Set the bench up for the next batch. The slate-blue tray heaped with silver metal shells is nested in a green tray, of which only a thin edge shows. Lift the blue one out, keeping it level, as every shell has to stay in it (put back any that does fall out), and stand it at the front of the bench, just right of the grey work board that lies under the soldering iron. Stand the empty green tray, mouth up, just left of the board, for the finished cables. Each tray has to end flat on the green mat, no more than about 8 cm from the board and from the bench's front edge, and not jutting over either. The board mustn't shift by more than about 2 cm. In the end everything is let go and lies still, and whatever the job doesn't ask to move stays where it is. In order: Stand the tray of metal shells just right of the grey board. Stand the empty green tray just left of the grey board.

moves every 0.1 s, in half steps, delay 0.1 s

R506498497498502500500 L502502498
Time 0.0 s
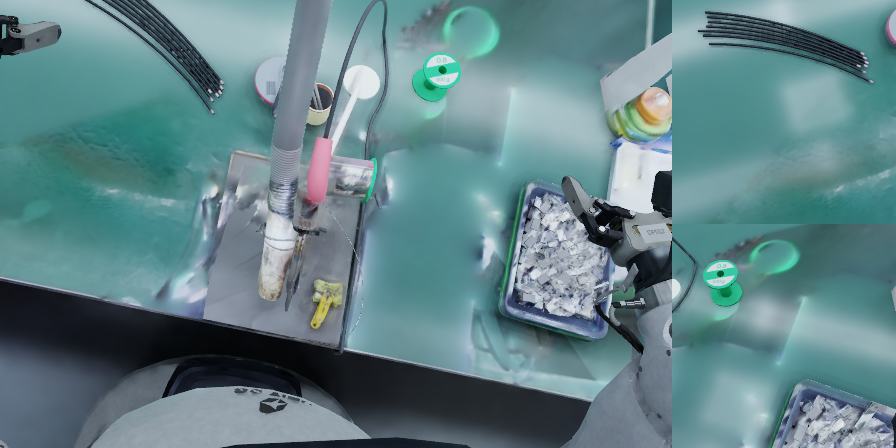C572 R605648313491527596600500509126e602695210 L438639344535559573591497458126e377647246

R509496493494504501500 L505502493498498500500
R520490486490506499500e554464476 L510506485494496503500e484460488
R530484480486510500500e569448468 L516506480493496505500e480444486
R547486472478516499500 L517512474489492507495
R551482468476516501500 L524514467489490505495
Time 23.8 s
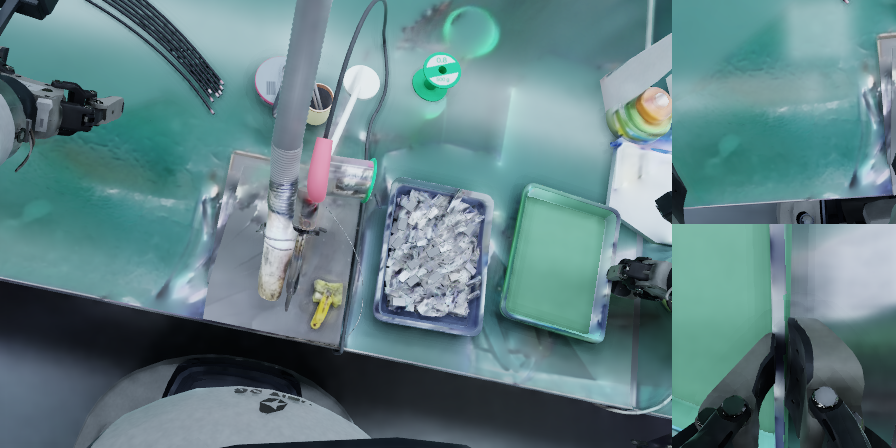C572 R638705292472592526590535474004e631619207 L453645323514580559598499478111e378625256

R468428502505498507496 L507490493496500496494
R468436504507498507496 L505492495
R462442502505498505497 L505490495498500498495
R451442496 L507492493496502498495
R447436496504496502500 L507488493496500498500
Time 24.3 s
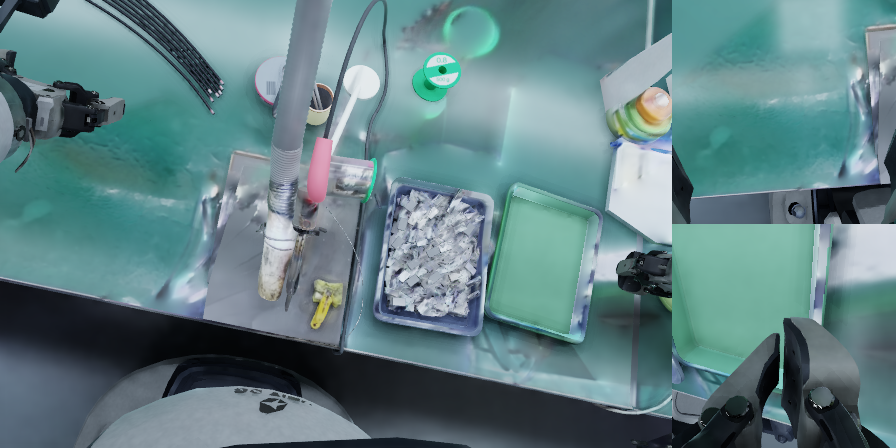C572 R631692291468591527588539474000e630617201 L455644321516581556597496478103e378622256

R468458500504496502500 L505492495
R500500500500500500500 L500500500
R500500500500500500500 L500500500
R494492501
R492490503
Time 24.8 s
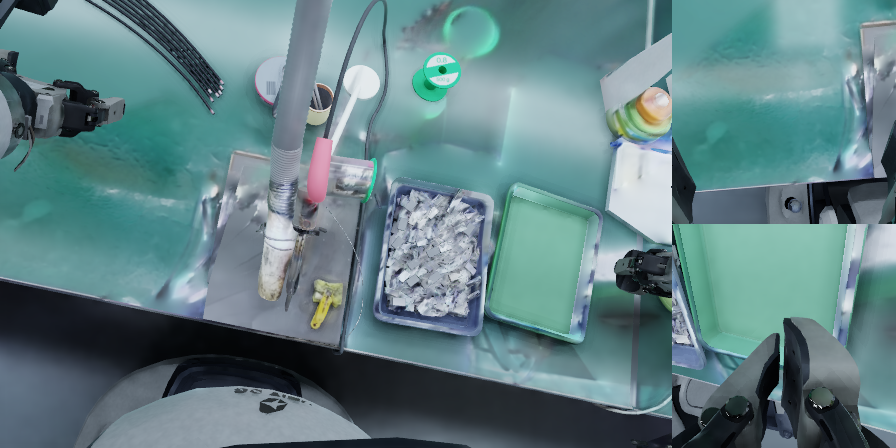C572 R628687291468591528589539475000e630616198 L455643321517582555597495478101e378620256

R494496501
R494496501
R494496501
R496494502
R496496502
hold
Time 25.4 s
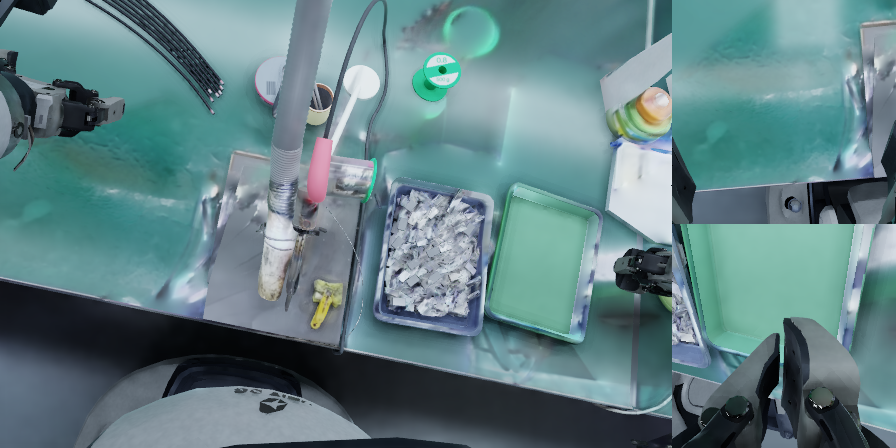C572 R627686291468590528589539476000e630615198 L455643321517582555597495478101e378620256

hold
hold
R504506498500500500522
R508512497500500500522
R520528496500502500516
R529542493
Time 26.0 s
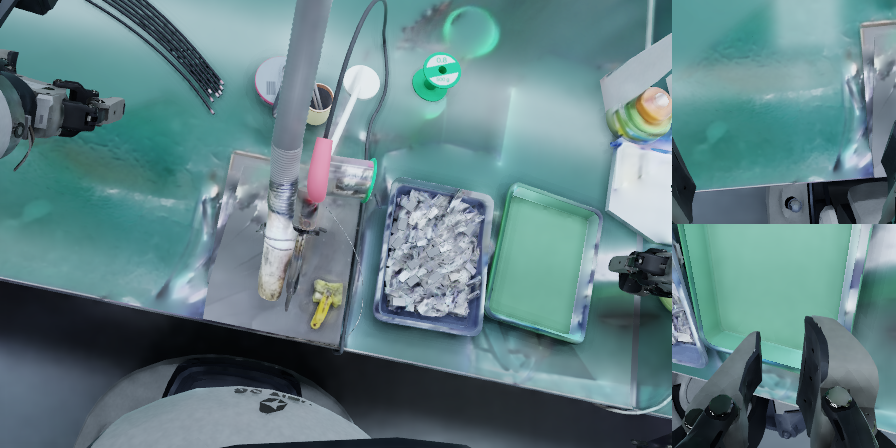C572 R628688291468590529589539476021e630616198 L455643321517582555597495478101e378620256

R531548490
R527544491498504500500e503508508
R521536493e501504508
R513522494
R506520499
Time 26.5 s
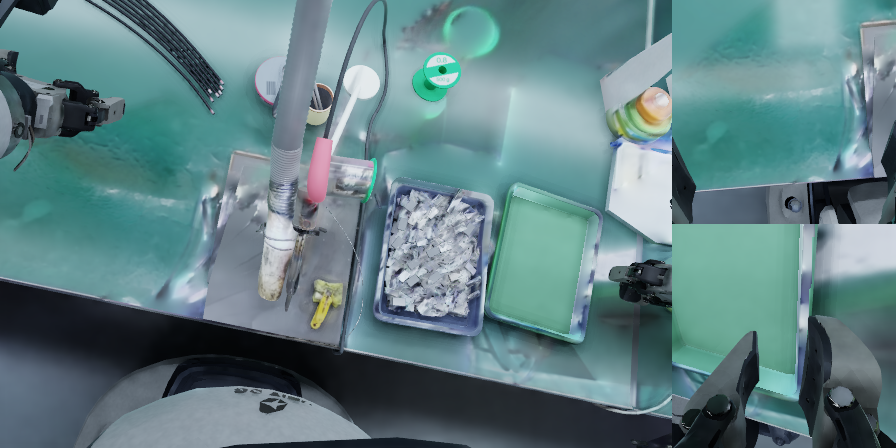C572 R634698289468591528588539474021e631619200 L455643321517582555597495478101e378620256

R500520504
R498522502
R500518504
R500514502
R500512502
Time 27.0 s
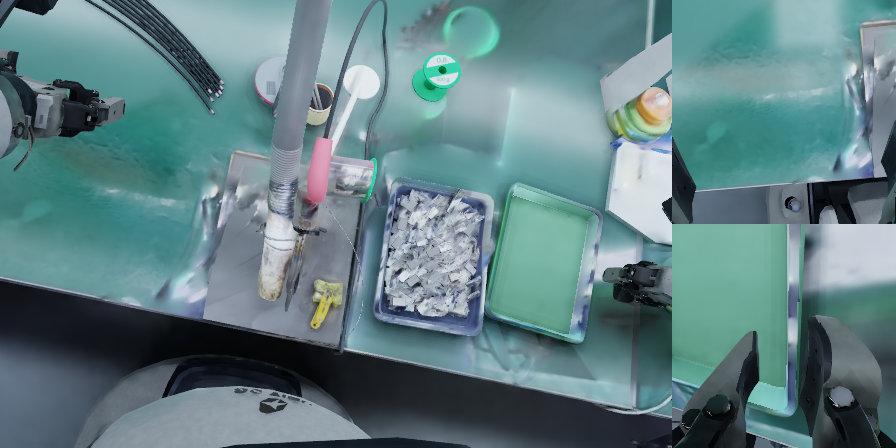C572 R634702289468591528588539474021e631620201 L455643321517582555597495478101e378620256

R500514502
R500514502
R500510502
R500506502
hold
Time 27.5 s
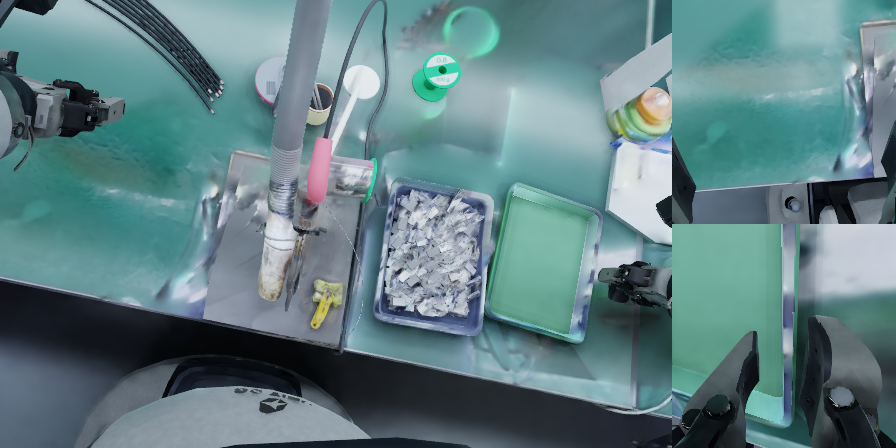C572 R634704290468591528588539474021e631621202 L455643321517582555597495478101e378620256

hold
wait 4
R498510502
R499518506
R496520504
R498510502
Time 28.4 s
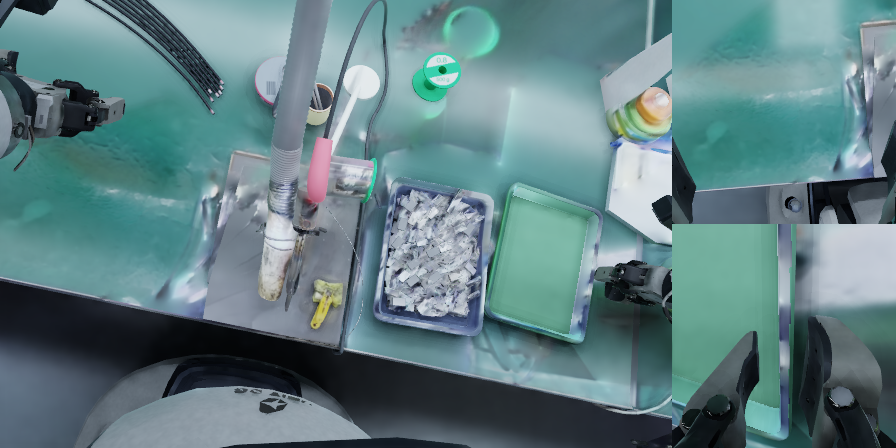C572 R634707291468591528588539474021e632622203 L455643321517582555597495478101e378620256

R498508502
R496508504
R496510502
R496510502
R496510502
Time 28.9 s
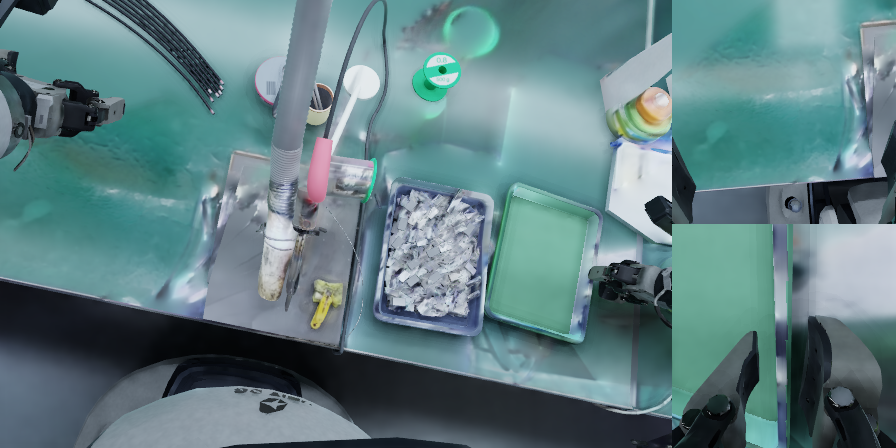C572 R633710291468590528588539474021e632622204 L455643321517582555597495478101e378620256

R496506502
R498502502500502500478
R500500502500502500478
R498498500500500500490
hold
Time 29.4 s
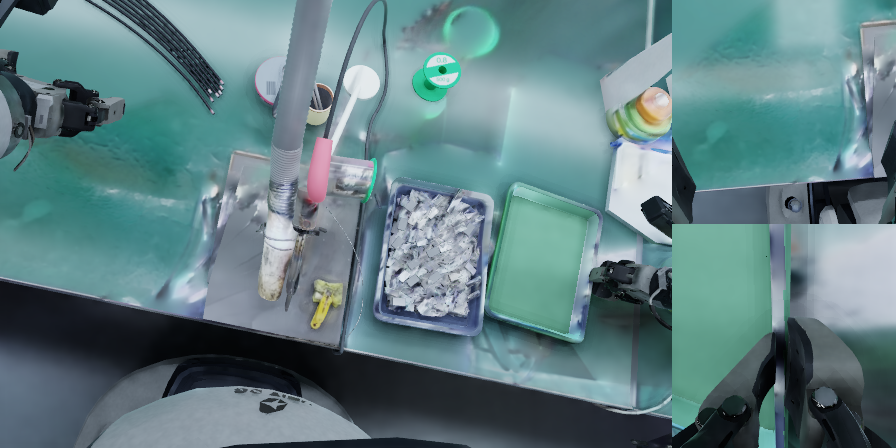C572 R633711292468590529588539474004e632622205 L455643321517582555597495478101e378620256

hold
hold
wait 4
R500492500 L500500500500500500460
R500484500 L502498498500500500460
R498462502 L504496496498500498460
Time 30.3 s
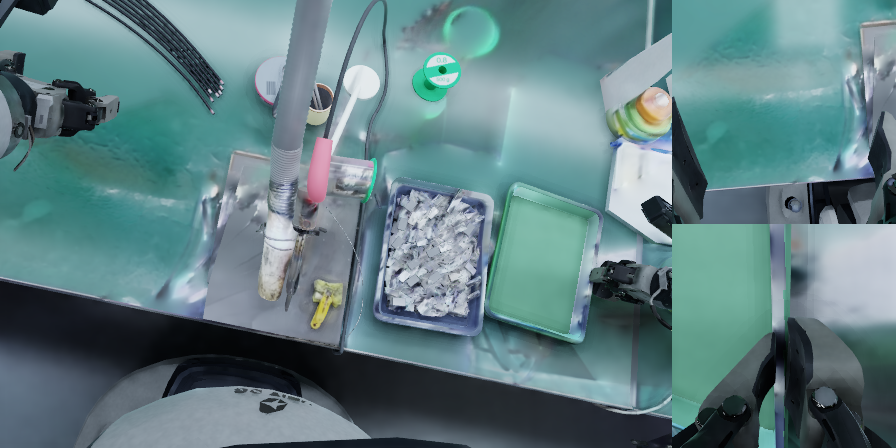C572 R632710291468590528588539474004e632622204 L455643321517582555597495478079e378620256

R498446502 L505494495498500498460
R496432502 L505494495496500498463
R496426500 L507494493496500498478
R496434500 L505494495498500498493
R484440500502498500497 L505494493
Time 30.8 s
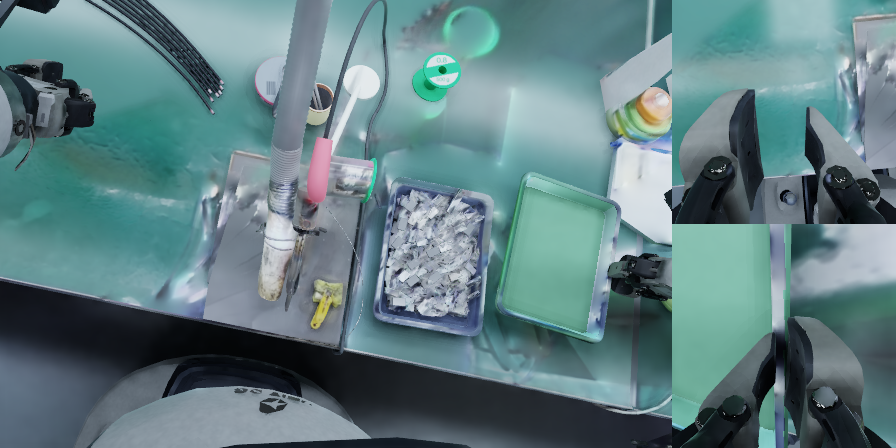C572 R632695291468591528588539473004e631618201 L457641319518583553597494478021e379618256

R467440496 L507492493496500498500e502482496
R461434496502496500497 L507490493496500496500
R478460499 L502492500
R471466497 L504494496498500498500
R455460493500498502497e485464490 L507492491496500498500
